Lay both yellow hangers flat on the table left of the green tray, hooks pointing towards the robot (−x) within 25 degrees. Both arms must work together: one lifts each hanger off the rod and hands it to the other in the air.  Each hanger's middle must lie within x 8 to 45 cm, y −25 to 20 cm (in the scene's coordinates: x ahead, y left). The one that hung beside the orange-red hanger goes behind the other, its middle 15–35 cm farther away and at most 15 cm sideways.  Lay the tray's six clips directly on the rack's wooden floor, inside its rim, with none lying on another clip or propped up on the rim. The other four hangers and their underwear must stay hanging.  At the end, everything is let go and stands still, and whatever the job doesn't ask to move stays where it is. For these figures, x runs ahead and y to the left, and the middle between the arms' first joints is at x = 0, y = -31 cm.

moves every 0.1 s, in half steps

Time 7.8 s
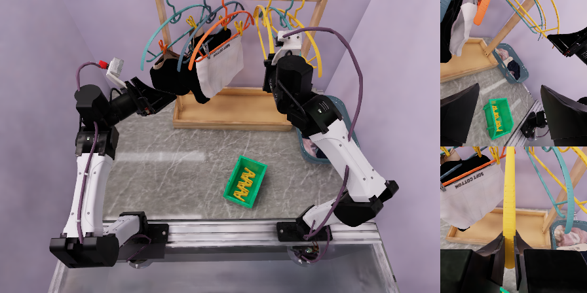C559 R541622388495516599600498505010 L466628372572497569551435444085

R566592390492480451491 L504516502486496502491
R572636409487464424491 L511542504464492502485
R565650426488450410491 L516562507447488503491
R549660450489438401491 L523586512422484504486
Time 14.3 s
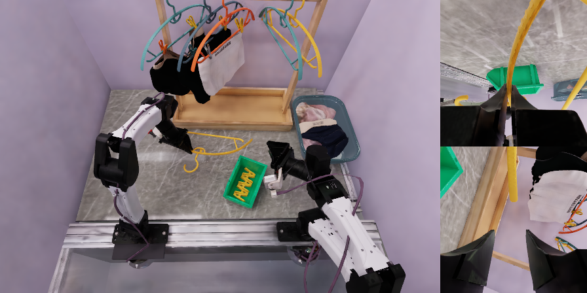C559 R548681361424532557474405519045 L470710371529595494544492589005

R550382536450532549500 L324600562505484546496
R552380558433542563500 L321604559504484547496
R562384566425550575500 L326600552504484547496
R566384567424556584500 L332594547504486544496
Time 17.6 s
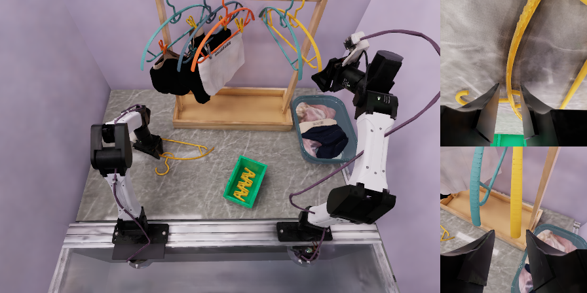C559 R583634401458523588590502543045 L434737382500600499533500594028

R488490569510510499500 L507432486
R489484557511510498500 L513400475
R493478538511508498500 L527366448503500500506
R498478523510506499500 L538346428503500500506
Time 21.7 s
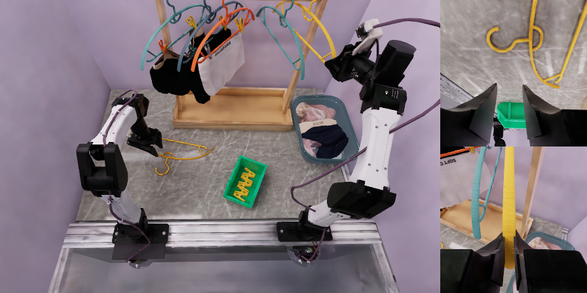C559 R589624402464516592593499537010 L440708370501600500533500594035

R519598399474508501492
R506670418459510498492
R505712438449510493492
R501734452447508485492
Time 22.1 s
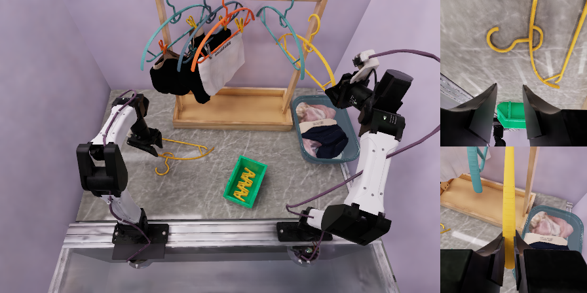C559 R590644388469531590595502532010 L440708370501600500533500594035

R496734456452506475492
R468722454468488456492
R447704451483470441492
R427648458511448427492
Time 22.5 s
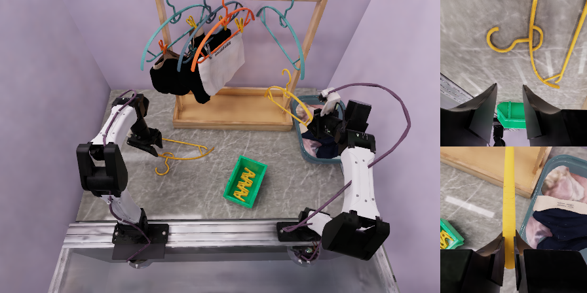C559 R584680379470555578591494540010 L440708370501600500533500594035

R416598470535430418492
R409542480557420419492
R406512486568414423492
R403496486573414429492 L514494501500502497500
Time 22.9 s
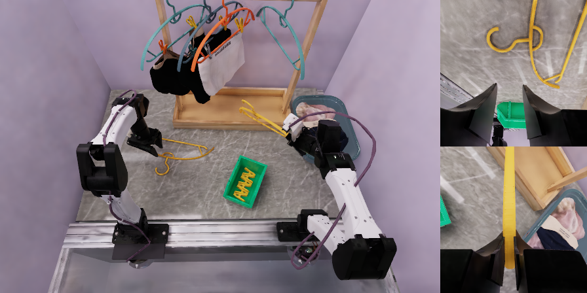C559 R568688373457552574558453566010 L440708370501600500533500594035

R402490484576414432492 L531486500498504494500
R398492477577414434492 L574468500494512484500
R399494471580416437492 L609450501492516475500
R395498464583416440492 L642434502488520465500
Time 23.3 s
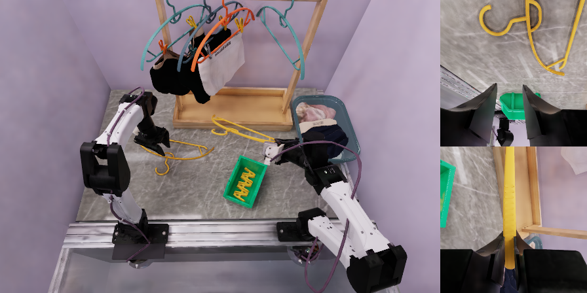C559 R552686369439542567509419558010 L451704370507600498541499591035

R393504458585416443492 L661434497485520461500
R408506460576428453492 L656434488482518460500
R423508466565440462492 L649432486483514462500
R452504478544462478492 L611438491488508468500
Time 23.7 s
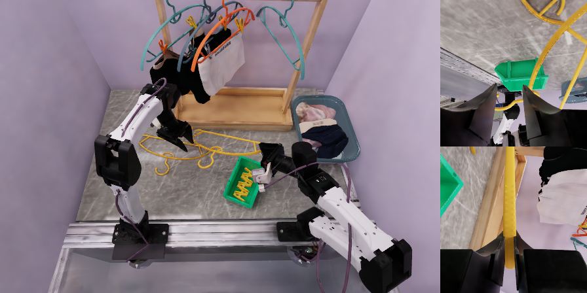C559 R539686364426537556473407525010 L475695369523597492553494584035

R473504487528476487492 L580448498492504475500
R485506492515488495492 L543468500491498484500
R491514492506492498492 L518482506492496491500
R492518491501494502492 L510492505493496495500
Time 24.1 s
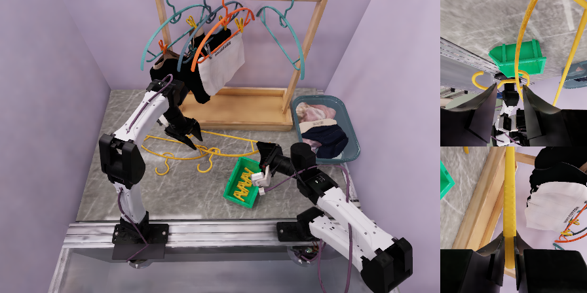C559 R537684364424534555468406514010 L481691368530595489555492583035

R492520491 L508494506496496495500
R493518492 L508494509497496497500
R495508494 L508492512499496496500
R497500497 L506494510
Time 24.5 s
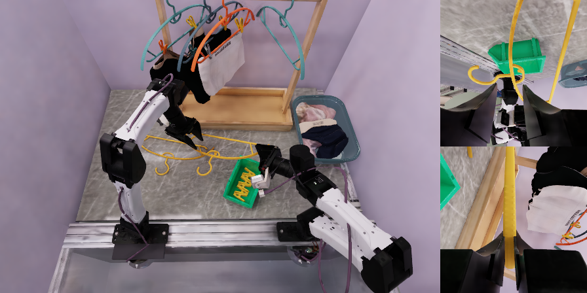C559 R536686363423534554468406514010 L482690368531594488554493584035

L502498506
hold
hold
R500504500
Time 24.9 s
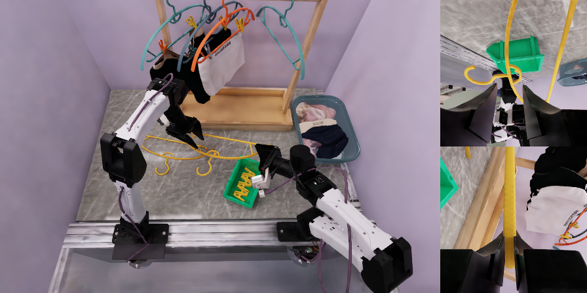C559 R536686363422534553468406513010 L483690369532594488553492584035

hold
hold
hold
R501504502
hold
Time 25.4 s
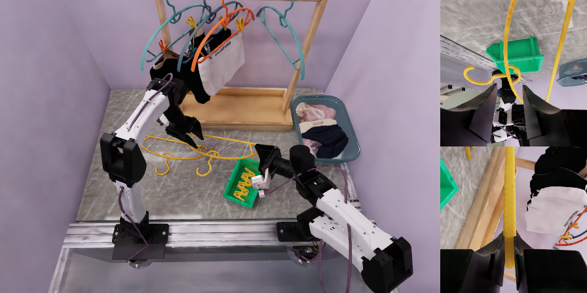C559 R536686363422534553468406513010 L482690369532594488553492584035

hold
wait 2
L503506497
L505514493
L513532484500500497500
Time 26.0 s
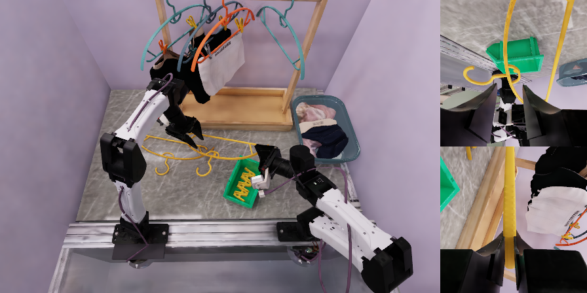C559 R536686363422534553469406514010 L482690369532594488553493584035

L518552474
L526560475
L534552484509500492500
L537538494513500491500
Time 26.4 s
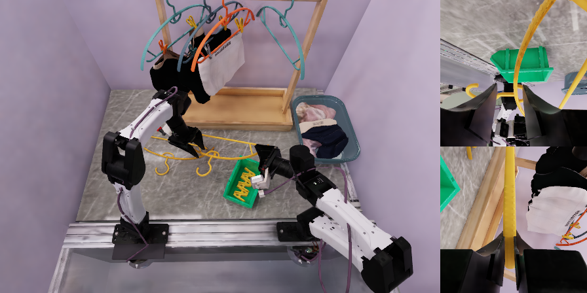C559 R536686363423534553468406514010 L484702364531594483552498585035

L533534498513500491500
L525516502513500494500
L518502503512500495500
L514492501510500494500
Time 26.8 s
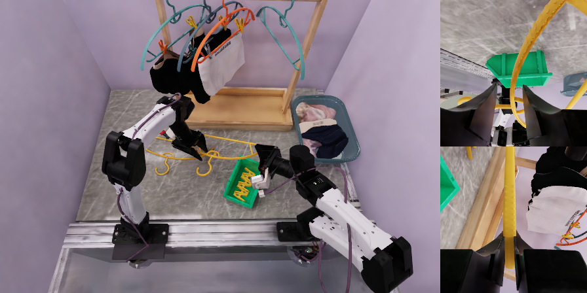C559 R536686363423534553468406514010 L486706365532594486551496586035

L510490497509502495500
L509490495507502496500
L508490491506502498500
L506492492506502498464
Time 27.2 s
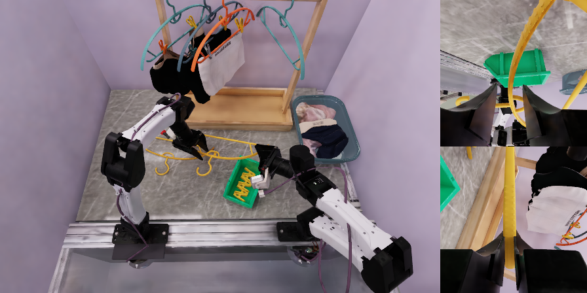C559 R536686363423534553468406514010 L487705365533594488552493585029

L505496493503502497464
L502500499502500499477
hold
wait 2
R503498500502500499527
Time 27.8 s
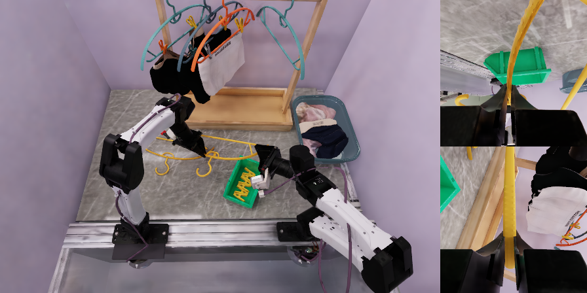C559 R536686363422534553468406514011 L487705364534593489551492585005

R503498500502500499527
R503498500500500500524
hold
R510496494 L481506503
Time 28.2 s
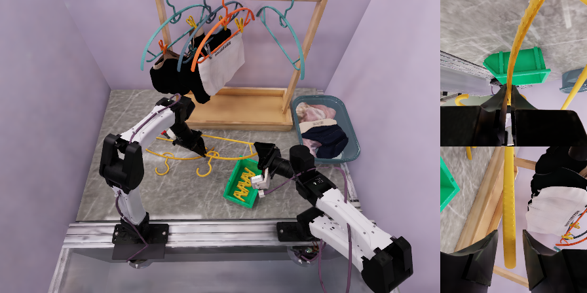C559 R536686363422534553468406514035 L487705365534593489551491585005

R519492489 L463510506
R532488473494500500500 L415522496500500503496
R541490459486500499500 L370532490502496506496
R513512454457506502500 L337538473505494509496
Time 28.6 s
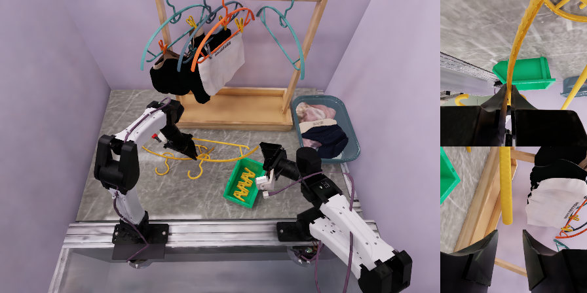C559 R542684361424533557470406515035 L475709363533593487548495587005

R483530456430512507500 L327540461509496513496
R456550458403524512500 L329546452511500519496
R453576464383538511500 L330552446511502522496
R460586460375556508500 L327556440511500528496
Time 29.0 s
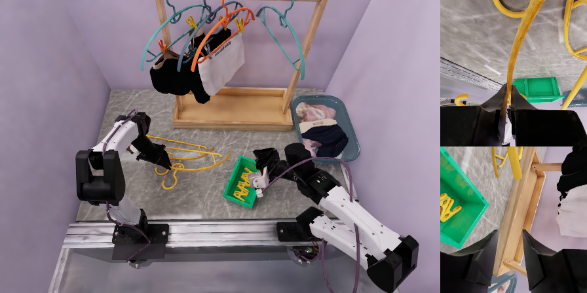C559 R534692355426551543476419554035 L449716354529595492541495591005

R467582455376566506500 L325558437509500532496
R470574441382576501500 L325556431510498539496
R474570433387584497500 L326554426510496542496
R470564425396590489500 L341550426507496542496
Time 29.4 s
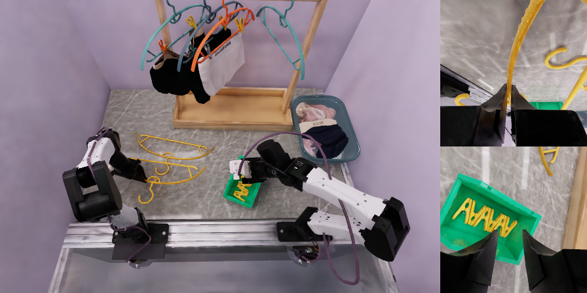C559 R528705348437572529494457590035 L428723344518598497534496594005

R470562423403592483500 L356546431505496540496
R479544436425580483500 L401550456500504531496
R488528452443566486500 L441556477500508521496
R498506473467546492500 L468556493499510514496
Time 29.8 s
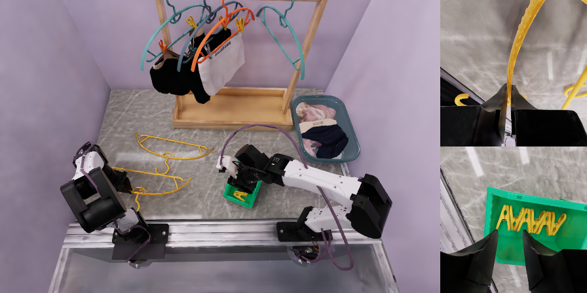C559 R523715337453587517529497596035 L412731336504600501530497595005

R498492486480528496500 L477556498498508510496
R501486492490514498500 L482540500497506508496
R500486494495508497500 L482524500497504508496
R500486494497504497500 L482512500495504507496
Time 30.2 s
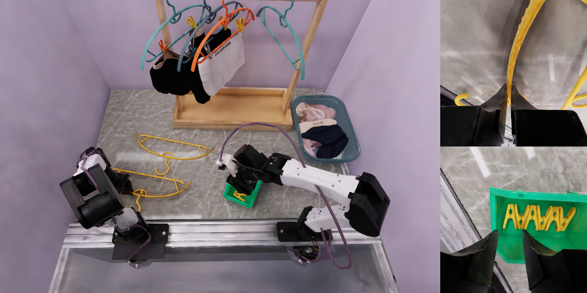C559 R523716335455588516536502593035 L412735336503600502531497595005

R499486496 L486510496494504505496
R497488497 L489508494494504505496
R502496499 L489508494493504504496
R503500497 L491506492494502502496
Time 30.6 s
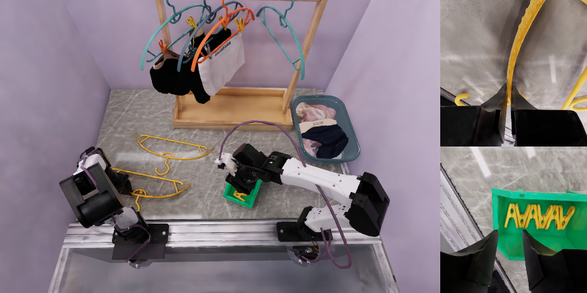C559 R523714335456588516538502593035 L411736336502600501532498595005

R503502497 L493504495
L494500500
L496498501
L497498503
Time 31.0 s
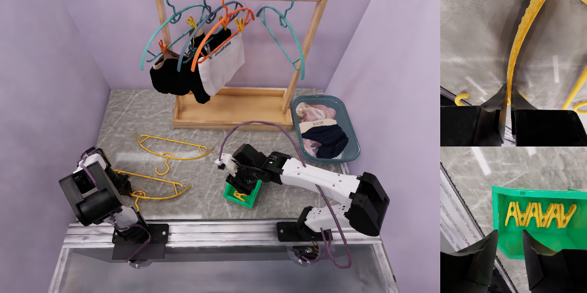C559 R523714335457589515538502593035 L410737335501600500533500594005

L497498503
L497498503
L497498503
L498498504
L498498504
L498498504
L498498504
L498498504
R493516504501498504500 L498496504501500502524
R488532508502498506500 L498496504501500502524
R476570515505496512500 L500498503501500502521
R473610515506496516500
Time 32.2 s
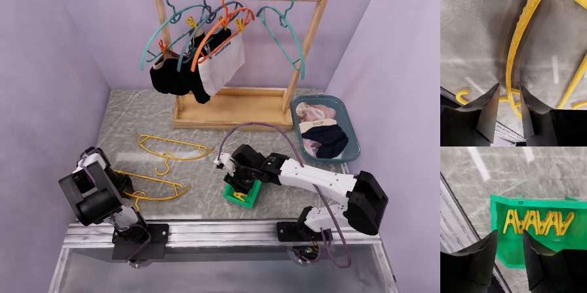C559 R521715336454587517537501593035 L410737336501600500533500594028

R482616510505496512500 L502482499
R484592509505496512500 L502466499
R478542511506496513500 L502422506500500500515
R481516508506496513500 L503386510500500500515
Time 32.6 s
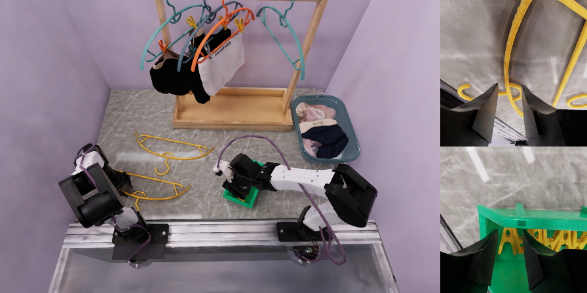C559 R519731338452586518537501593035 L408731338499600502533498594037

R491510502502496509500 L509362513497500497531
R502512496 L516358507493500495521
R508516491 L528392492488498492521
R512518490 L531424481487498490508
